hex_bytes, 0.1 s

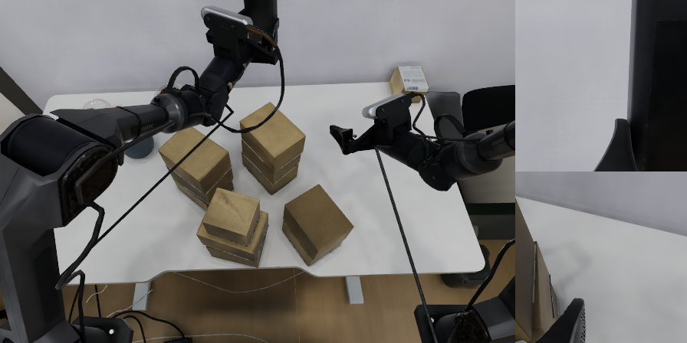R 195 563 429, -46 44 77, 87 7 49, 99. L -8 397 548, 46 -8 88, 89 0 -46, 62. Camera 770, -2 88 48, 100 3 0

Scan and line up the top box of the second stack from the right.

81074D7D68328057D80008008008008008008008D6
